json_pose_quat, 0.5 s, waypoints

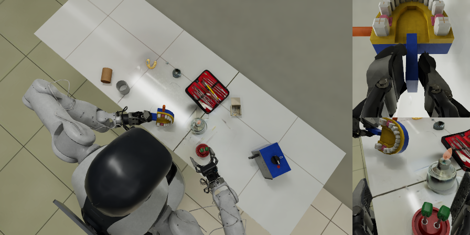R 292 -144 155, 39 92 -9, 92 -39 0, 97. L 274 169 78, 71 -68 -19, -43 -21 -88, 13. Camera 172 -92 1348, 15 12 -98, 64 -77 0
{"right": {"position": [0.292, -0.144, 0.155], "rotation": [0.374, -0.616, -0.407, -0.561], "gripper": 0.097}, "left": {"position": [0.274, 0.169, 0.078], "rotation": [0.106, -0.458, 0.619, -0.629], "gripper": 0.013}}

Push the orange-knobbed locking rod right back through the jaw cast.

{"right": {"position": [0.269, -0.254, 0.157], "rotation": [0.347, -0.635, -0.384, -0.573], "gripper": 0.105}, "left": {"position": [0.279, 0.178, 0.072], "rotation": [-0.094, -0.590, 0.536, -0.596], "gripper": 0.000}}
